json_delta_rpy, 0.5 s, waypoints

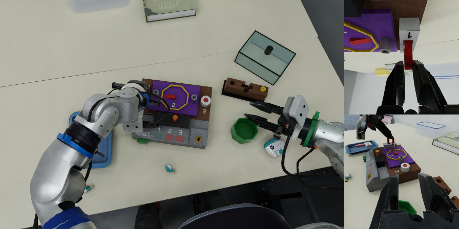R 273 -190 125, 64 73 -26, 75 -66 1, 23. L 409 45 94, 59 -25 -77, 38 92 0, 9. Camera 104 41 686, 34 -8 -94, -23 -97 0

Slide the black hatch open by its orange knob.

{"right": {"position": {"x": 2.0, "y": 11.9, "z": -2.3}, "rotation": {"roll": 0.0, "pitch": 0.1, "yaw": 2.2}, "grip": 0.36}, "left": {"position": {"x": -2.5, "y": 1.5, "z": 3.8}, "rotation": {"roll": 0.1, "pitch": 0.1, "yaw": 0.0}, "grip": 0.30}}
